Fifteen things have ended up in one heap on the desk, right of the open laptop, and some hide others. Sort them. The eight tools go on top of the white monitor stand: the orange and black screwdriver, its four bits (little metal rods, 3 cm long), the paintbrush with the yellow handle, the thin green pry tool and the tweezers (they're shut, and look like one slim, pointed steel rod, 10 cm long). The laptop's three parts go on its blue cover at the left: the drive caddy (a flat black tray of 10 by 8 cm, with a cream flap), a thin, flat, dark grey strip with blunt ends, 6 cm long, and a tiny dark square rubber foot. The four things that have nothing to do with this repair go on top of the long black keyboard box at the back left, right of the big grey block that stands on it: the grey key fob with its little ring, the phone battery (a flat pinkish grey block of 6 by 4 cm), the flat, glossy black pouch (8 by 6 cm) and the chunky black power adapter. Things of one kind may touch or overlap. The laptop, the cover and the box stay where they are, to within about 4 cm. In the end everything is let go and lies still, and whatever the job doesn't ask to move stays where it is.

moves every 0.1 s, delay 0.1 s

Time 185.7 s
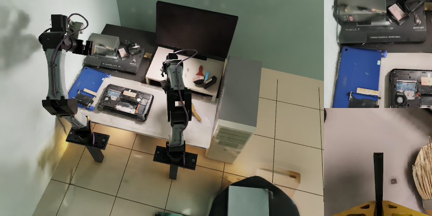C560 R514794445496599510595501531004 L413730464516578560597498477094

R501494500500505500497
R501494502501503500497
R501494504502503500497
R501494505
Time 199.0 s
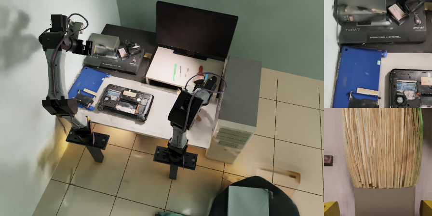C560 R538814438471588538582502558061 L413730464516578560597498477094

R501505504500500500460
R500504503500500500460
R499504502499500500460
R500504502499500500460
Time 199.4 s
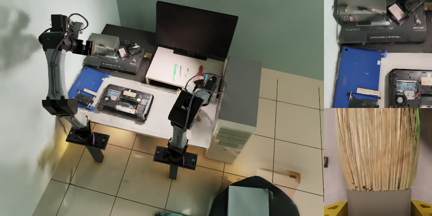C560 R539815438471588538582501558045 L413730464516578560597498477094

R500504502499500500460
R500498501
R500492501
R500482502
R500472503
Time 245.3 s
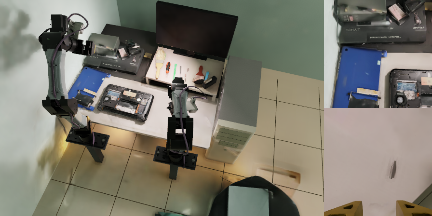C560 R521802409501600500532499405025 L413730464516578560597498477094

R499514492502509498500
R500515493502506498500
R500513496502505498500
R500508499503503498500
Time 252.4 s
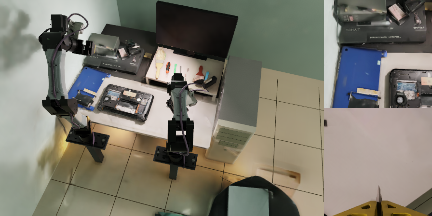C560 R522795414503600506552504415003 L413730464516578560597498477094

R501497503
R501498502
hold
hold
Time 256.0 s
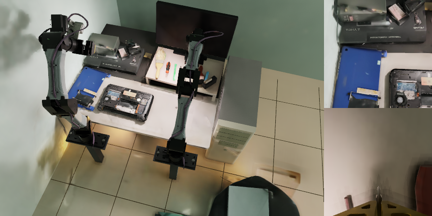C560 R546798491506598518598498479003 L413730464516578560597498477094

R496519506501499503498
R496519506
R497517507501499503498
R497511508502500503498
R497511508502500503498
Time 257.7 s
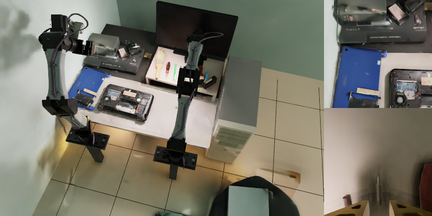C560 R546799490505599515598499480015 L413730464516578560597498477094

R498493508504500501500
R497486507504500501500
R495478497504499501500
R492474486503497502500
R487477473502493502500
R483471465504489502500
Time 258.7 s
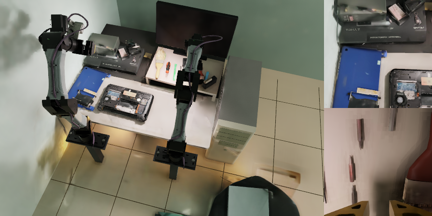C560 R541793474501599513600500493018 L413730464516578560597498477094

R477495470507478502506
R476493470508477502500
R476492470508477502500
R474492469508477503500
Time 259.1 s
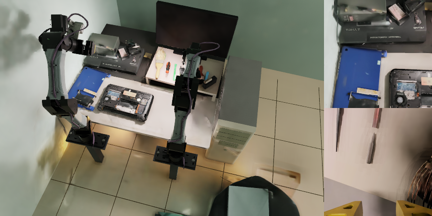C560 R537795462497599514599502512025 L413730464516578560597498477094

R474494468508477503500
R473497467507477503500
R474502467507477503500
R474506468507478503500
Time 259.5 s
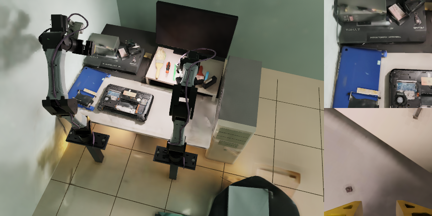C560 R531796450492598516595502532026 L413730464516578560597498477094

R476515472507480503500
R479519479507483503500
R484514489507487502500
R487513497506491502500
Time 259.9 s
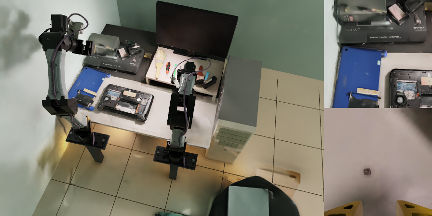C560 R526802439488598516588503547026 L413730464516578560597498477094

R489512501506493502500
R490513500506495502500
R490512498505496503500
R490508499504496503500
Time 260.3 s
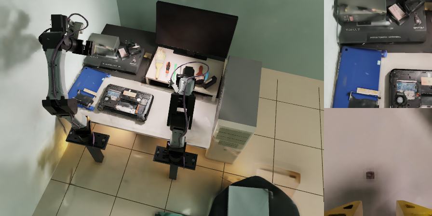C560 R526807438488598518586501552026 L413730464516578560597498477094

R491505501504497503500
R491505501504497503500
R491507499503498503500
R491508498502498503500
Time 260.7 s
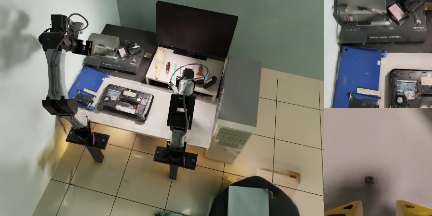C560 R525810439488597520585500553026 L413730464516578560597498477094

R491508499501498503500
R491506499501498503500
R491505498500498503500
R491505496500498503500
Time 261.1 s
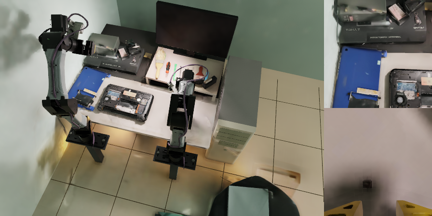C560 R525811439488597521585499553026 L413730464516578560597498477094

R491505496499498503500
R491505495499498503500
R491504496499498503500
R491504496499498503500
R491504496499498503500
R491504496499498503500
R491504496499498503500
R491503496500498503500
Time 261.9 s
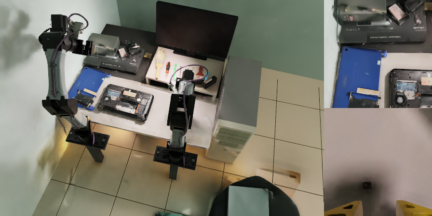C560 R525812439488597522585499553026 L413730464516578560597498477094

R492503496500498503500
R495502497
R497500499
R497499499
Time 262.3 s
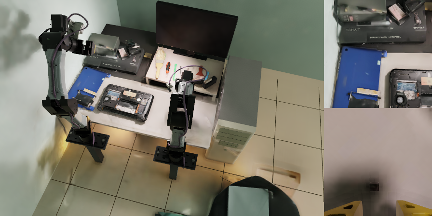C560 R524812438486597521584501554026 L413730464516578560597498477094

R497500499
R498500498
R498500499
R498500498
R498500498
R498500498
R498500498
R498500498
R498499499
R499498500
R499498500
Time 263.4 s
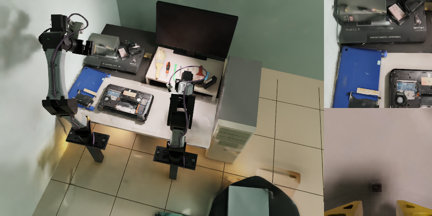C560 R523813438485597521584502555026 L413730464516578560597498477094

R499498500
R499501500
R499504500500501500500
R499505500
R499507500
R499509501499501499500
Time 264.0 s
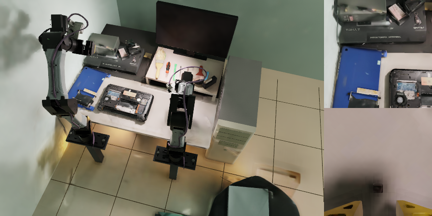C560 R523814438485597521584501555026 L413730464516578560597498477094

R499509500
R500510501
R501510500499503499500
R501509500499503499500
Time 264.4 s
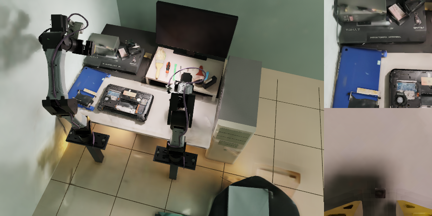C560 R523816438484597520583502555026 L413730464516578560597498477094

R501510500499503499500
R501510501
R502510501
R502510501
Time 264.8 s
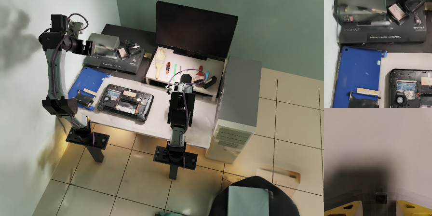C560 R522819438484597520584502554026 L413730464516578560597498477094

R502510501
R502509501
R502510500
R502512501
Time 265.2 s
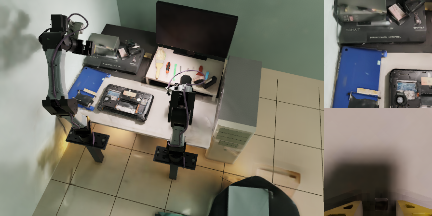C560 R522821438484597520584502554026 L413730464516578560597498477094

R500500500500500500500
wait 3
R500500500500500500474
R500500500500500500474
R500501500500500500491
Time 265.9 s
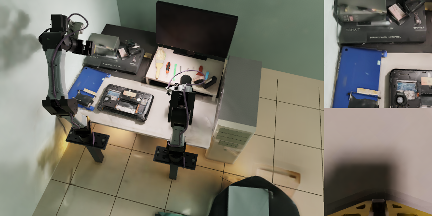C560 R522821438484597520584502554009 L413730464516578560597498477094

R500501500500500500493
R500500500500500500493
R500500500500500500493
R500494500
R500488500
R500477500
R500466501
R496455506503499501493
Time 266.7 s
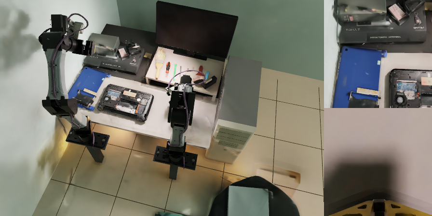C560 R522819437484597519584503554008 L413730464516578560597498477094

R491452507505498502493
R483456506506497505493
R476460505506496507493
R476467505506496507493
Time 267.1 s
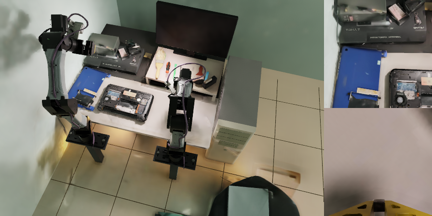C560 R520807439482595524582502557008 L413730464516578560597498477094

R478471507507497507493
R486478506505499505493
R492483505504500503493
R496486505503501502493
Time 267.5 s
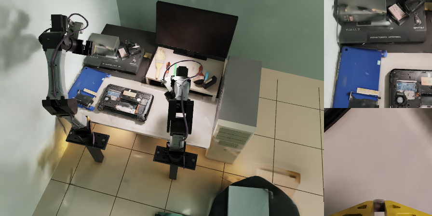C560 R514802440475593526580504560008 L413730464516578560597498477094

R498487505503501501493
R498487505503501501493
R499487505503501501493
R499487506504501501493
R499487506504501501493
R499487506504501500493
R499487506504501500493
R499487506504501500493
R499487506504501500493
R500487506504502500493
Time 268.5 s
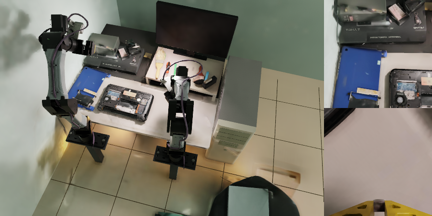C560 R513802440474593526579505561008 L413730464516578560597498477094

R500489505503501500493
R500493503
R500497501
R500498501
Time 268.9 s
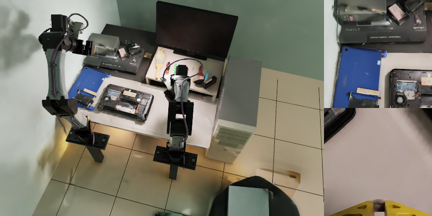C560 R513799441474592529580503560008 L413730464516578560597498477094

R500497501
R500497501
R500497501
R500498502
R500498502
R501498502
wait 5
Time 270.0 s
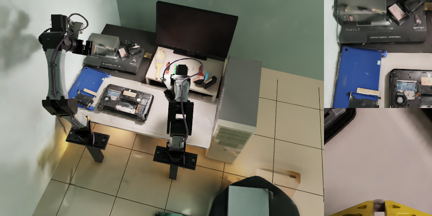C560 R513799441474592529580503560008 L413730464516578560597498477094

hold
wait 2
R492501502
R484502505501500501493
R472503509
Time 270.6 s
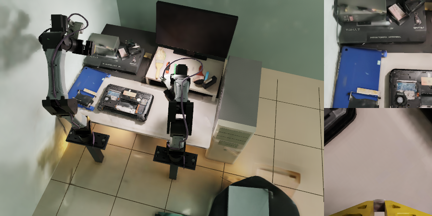C560 R512798441474592529580504560008 L413730464516578560597498477094

R465505514502501501493
R462506517502501500493
R462507520503503500493
R463505522504504500493
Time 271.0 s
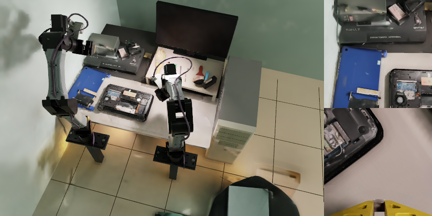C560 R499799443471592528577505564008 L413730464516578560597498477094

R463505523504504500493
R463504523504504501493
R462505524505504501493
R461505523505504501493
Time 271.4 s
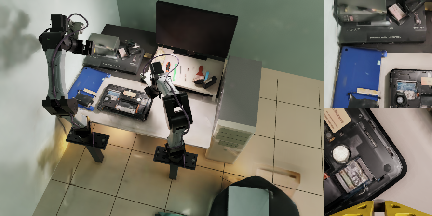C560 R486801448470591529576505564008 L413730464516578560597498477094

R461505523505503500493
R460504523505503500493
R461504524505503501493
R460505523505504501493
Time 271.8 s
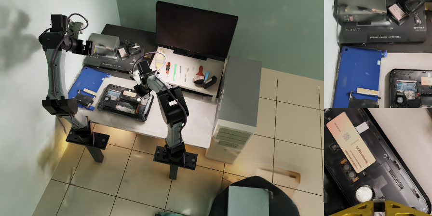C560 R472802452469590530576504565008 L413730464516578560597498477094

R460506523505504501493
R460506522505503501493
R460506522505503501493
R460506522505503500493
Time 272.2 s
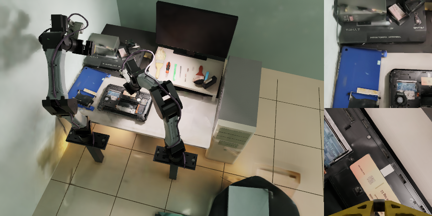C560 R459803457467589532576504565008 L413730464516578560597498477094

R459507522504503500493
R459507521504502500493
R460508520504502501493
R461509519504502500493
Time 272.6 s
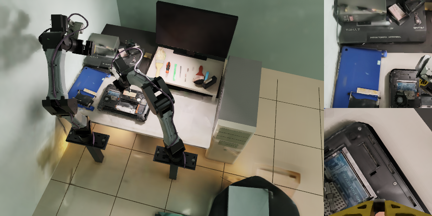C560 R444803462465587534575504566008 L413730464516578560597498477094

R460510518504502500493
R459511518504502500493
R460512517503502499493
R462513516502502499493
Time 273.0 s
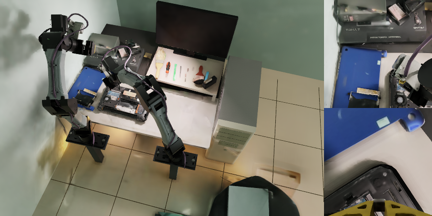C560 R430804467462585537574503567008 L413730464516578560597498477094

R463514516502502498493
R464516515502502498493
R464518515502502498493
R468524515501502497493
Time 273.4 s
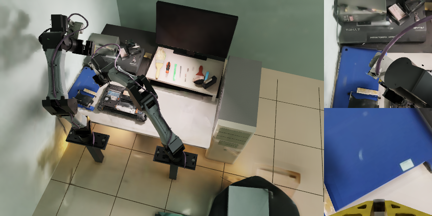C560 R416804472460583539573503568008 L413730464516578560597498477094

R475527514500503497493
R483529512500503496493
R490530509500503496493
R494527508500502496493
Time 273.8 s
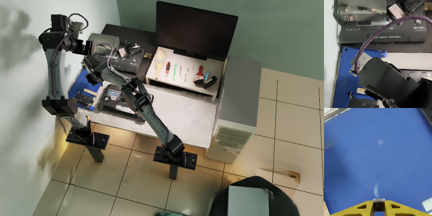C560 R406808477460582540574503568008 L413730464516578560597498477094

R495525507500502497493
R495522507500502497493
R497520505501502497493
R499521504501502497493
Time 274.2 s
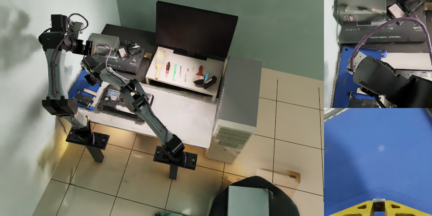C560 R404812479460583540574503567008 L413730464516578560597498477094

R500523502500502497493
R500525502500501497493
R499526503501501497493
R499522503
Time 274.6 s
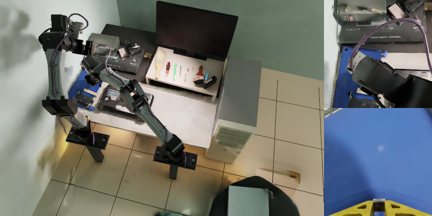C560 R404814479461583540574503567008 L413730464516578560597498477094

R499518503
R498515503
R499515503
R499516503
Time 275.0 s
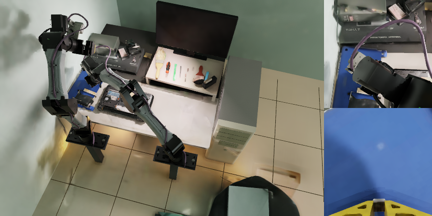C560 R404815479461583539574503567008 L413730464516578560597498477094

R499516503
R499516503
R499516503
R499516503
R499516503
R500515502
R500511501
R501506500
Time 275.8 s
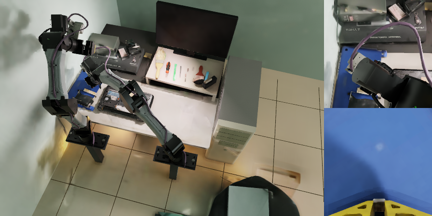C560 R403817480462583541575501567008 L413730464516578560597498477094

R502506500
R502505499
R502506499
R502506499
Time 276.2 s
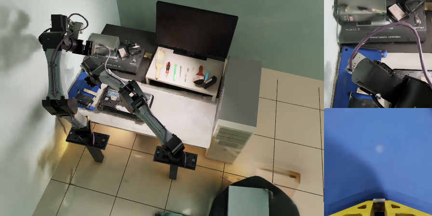C560 R403817480462583542575501566008 L413730464516578560597498477094

R502506499
R502506499
R502505499
R502505499
R502505499
R502506499
R502505499
R502505499
R502507499
R502509499
R502509499499500499514
R502509498499500499514
R503509498498500499511
R503509498
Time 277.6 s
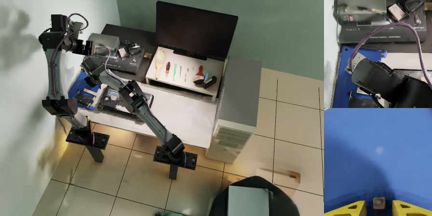C560 R403817480462582542575501566020 L413730464516578560597498477094

R504509497
R504509497
R505501496
R506493495
R513483489
R519472482
R524461477498500498500
